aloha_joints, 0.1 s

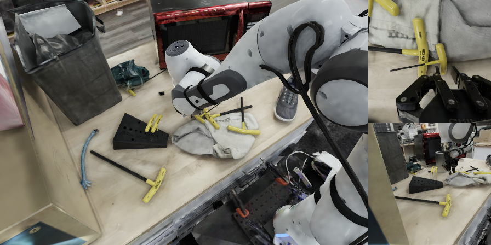R joints 9 14 0 -127 -15 135 31, 526 44 27, -7 -19 -98, 22 96 -20, 31. Camera 110 383 760, 46 -31 -83, -57 -82 0
[0.149, 0.245, -0.007, -2.213, -0.257, 2.356, 0.546, 0.35]

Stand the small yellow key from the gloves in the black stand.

[0.145, 0.254, -0.010, -2.235, -0.265, 2.391, 0.551, 0.34]
